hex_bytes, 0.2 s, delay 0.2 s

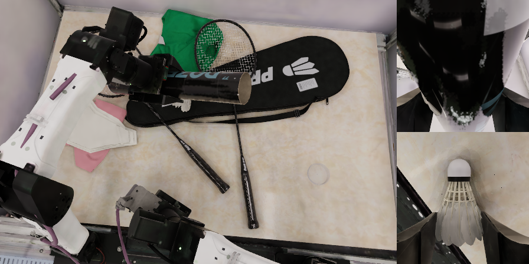R -80 734 -49, -37 90 25, 56 0 83, 51. L -47 583 268, 50 86 11, 18 -22 96, 62. Camera 771, 0 97 25, 100 0 0

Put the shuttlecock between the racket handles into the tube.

86280570F800800800703800800800800800800C1E
